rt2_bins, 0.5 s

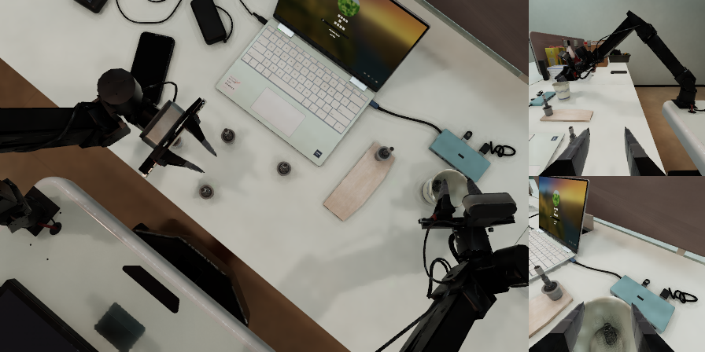R 590 -356 108, 72 62 -30, 65 -76 -1, 46. L 320 43 175, 3 -100 0, -100 -3 1, 34. Camera 294 -110 889, 10 7 -99, 62 -78 0

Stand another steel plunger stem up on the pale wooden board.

0 90 163 125 127 129 125 119 103 161 124 127 128 114 153
